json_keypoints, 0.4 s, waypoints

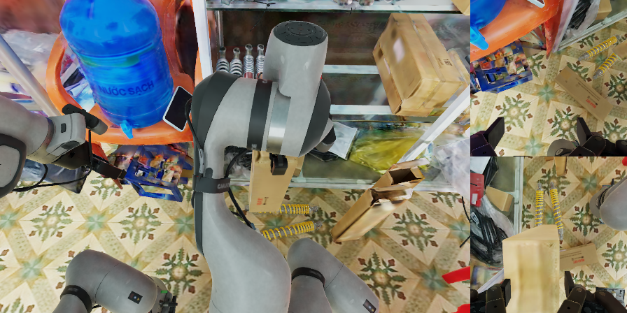R 239 -138 601, 10 -3 -99, -100 0 -10, 64. L 254 284 539, 22 -30 -93, -55 -82 13, 89. Camera -119 -43 1143, 56 0 -83, -1 -100 -1
{"right": {"points": [227.6, -134.1, 720.5, 281.0, -137.4, 605.2, 197.6, -137.7, 597.1]}, "left": {"points": [227.4, 319.4, 650.3, 224.2, 238.9, 546.0, 284.5, 328.8, 531.9]}}

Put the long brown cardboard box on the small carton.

{"right": {"points": [219.0, -3.7, 608.4, 243.6, -1.0, 488.6, 197.1, -6.3, 488.1]}, "left": {"points": [227.5, 319.4, 650.2, 224.3, 239.1, 545.8, 284.5, 328.5, 531.8]}}
